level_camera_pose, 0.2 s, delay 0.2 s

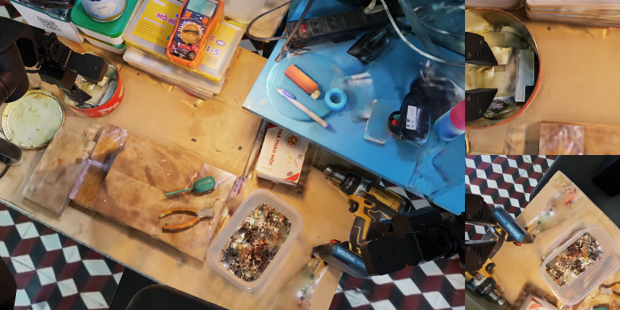R 267 884 55, -17 98 -4, -26 -1 97, 22. L -351 1070 442, 9 99 10, -34 12 -93, 32. Camera 1108, 0 97 25, 100 0 0
R567721264483598496474499597022 L412768361509599510466512407032

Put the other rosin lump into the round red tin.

R567721264483598496474500597023 L412768361509599510466512407047
